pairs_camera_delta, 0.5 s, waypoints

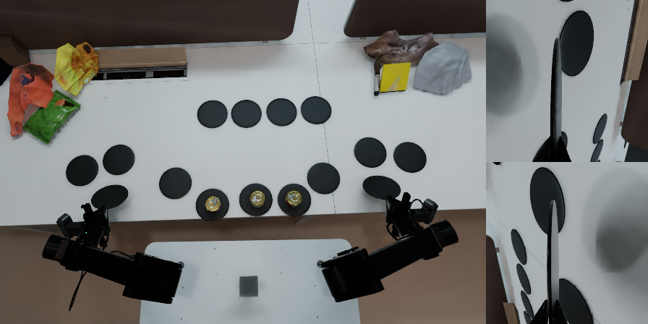R 448 112 998, -10 -59 80, 7 80 60, 4. L -428 142 1003, 1 -60 80, -2 -80 -60, 4. Camera 1098, -1 -30 -95

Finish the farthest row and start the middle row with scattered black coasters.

R: position x=-150 y=-121 z=+30 rotation rx=+0.6 ry=-2.9 rz=-9.5 grip=-4 | L: position x=+48 y=-151 z=+34 rotation rx=+0.7 ry=-0.5 rz=+0.3 grip=-4
